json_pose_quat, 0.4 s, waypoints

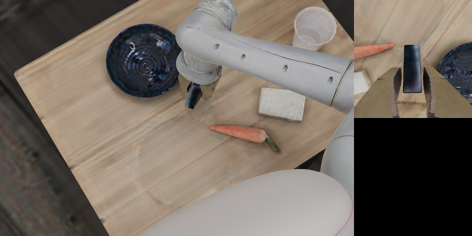R 488 -190 141, -9 12 -99, 80 60 0, 33. Camera 132 68 1431, 24 -14 -96, -50 -87 0
{"arm": {"position": [0.488, -0.190, 0.141], "rotation": [0.067, -0.445, -0.892, -0.035], "gripper": 0.033}}

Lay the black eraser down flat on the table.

{"arm": {"position": [0.545, -0.271, 0.122], "rotation": [-0.062, -0.254, -0.965, 0.020], "gripper": 0.000}}
